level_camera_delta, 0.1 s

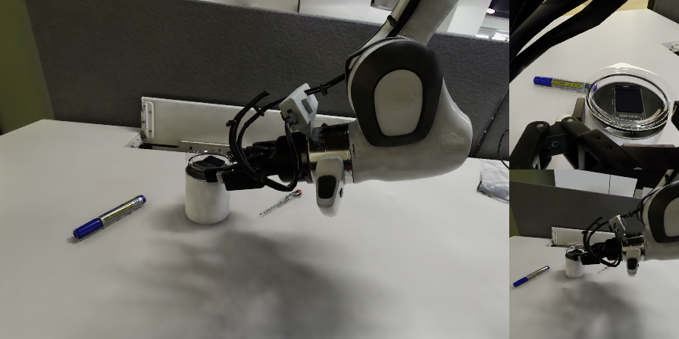R -41 200 396, -89 34 31, 33 0 95, 83. Camera 311, 5 45 89, 99 -11 0

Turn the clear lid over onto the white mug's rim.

R495511507500500500485
